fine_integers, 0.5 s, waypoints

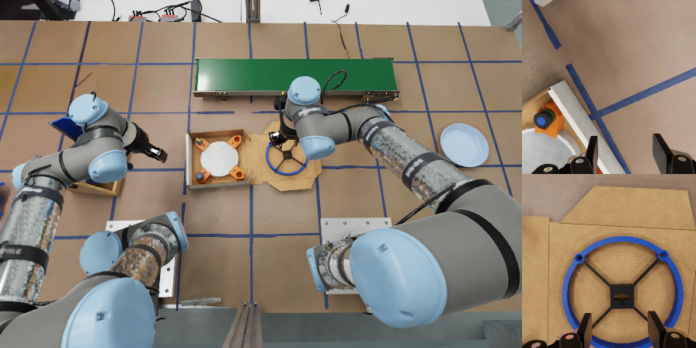R 368 -138 100, 0 0 -100, 16 -99 0, 52. L 311 300 135, 0 -14 -99, 43 89 -13, 53. Camera -30 -29 987, 31 -1 -95, -1 -100 1
36788,-13815,10015,31281,2493,3,5198,31145,30046,13502,6840,30209,-2174,5251

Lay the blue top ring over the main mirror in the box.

36677,-14342,9123,31261,2725,4,5222,31243,30154,13606,6799,30186,-2164,5191
